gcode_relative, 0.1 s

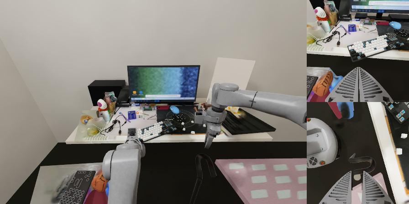R 545 -279 101, 0 0 -100, 96 -28 0, 30. L 522 126 109, 72 7 -69, 10 -99 0, 0. Base. Camera 46 25 668, 87 1 -50, 0 -100 -1

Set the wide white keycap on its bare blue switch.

T1 G91 G1 X0.0 Y0.0 Z0.0 A0.0 B0.0 C0.0 S30.3
M100 (base) 5.1 0.8 0.0
